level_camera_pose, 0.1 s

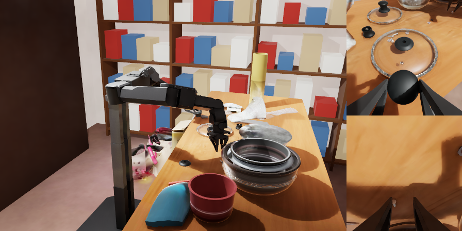R 237 716 1455, 8 98 -20, 93 0 37, 31. L 155 669 1897, 57 50 -65, -75 0 -66, 46. Base. Camera 758, 0 34 94, 100 0 0
R559679614508598480593500537031 L539667724557550435425500434046 B500500500

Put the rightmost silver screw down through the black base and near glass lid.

R559679614508598482592500539030 L539667724557550435425500434039
